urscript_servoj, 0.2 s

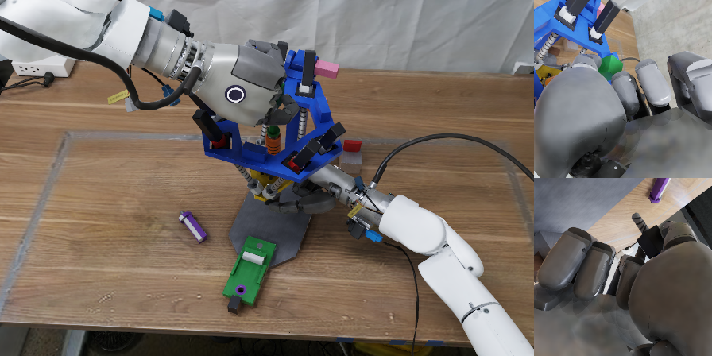R joints -43 -25 -23 -77 -10 28 26, 531 24 108, -20 85 -49, -97 -23 -1, 26, tips -29 -149 234, -28 -187 237, -7 -141 131, 15 -145 126, 32 -144 124. L joints -96 31 163 -113 67 10 44, 521 22 380, 78 -40 -48, -46 -89 0, 19, tips -47 147 236, -46 174 236, -18 134 146, 1 139 144, 16 150 121. Camera 2 10 853, 61 3 -79, 5 -100 1
servoj([-0.7557, -0.4387, -0.4033, -1.3437, -0.1728, 0.4817, 0.4523]) # right
rq_move(186) # right
set_thumb([-0.029, -0.149, 0.234]) # right
set_index([-0.028, -0.187, 0.237]) # right
set_middle([-0.007, -0.141, 0.131]) # right
set_ring([0.015, -0.145, 0.126]) # right
set_little([0.032, -0.144, 0.124]) # right
servoj([-1.6771, 0.5433, 2.8398, -1.9775, 1.1621, 0.1770, 0.7707]) # left
rq_move(203) # left
set_thumb([-0.047, 0.147, 0.236]) # left
set_index([-0.046, 0.174, 0.236]) # left
set_middle([-0.018, 0.134, 0.146]) # left
set_ring([0.001, 0.139, 0.144]) # left
set_little([0.016, 0.150, 0.121]) # left

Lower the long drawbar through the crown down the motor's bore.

rq_move(255) # right
set_index([-0.028, -0.186, 0.236]) # right
servoj([-1.6764, 0.5433, 2.8385, -1.9756, 1.1646, 0.1761, 0.7724]) # left
rq_move(255) # left
set_thumb([-0.047, 0.146, 0.236]) # left
